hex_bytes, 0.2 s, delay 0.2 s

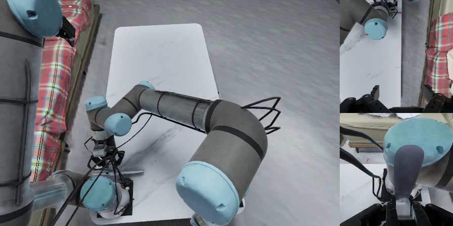R -256 815 220, 3 85 -53, -100 0 -6, 26. L -351 393 493, -2 96 29, -100 0 -7, 88. Camera 961, -1 85 52, 100 1 0

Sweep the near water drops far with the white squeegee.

7EF801811800800800FE8800800800800800800000
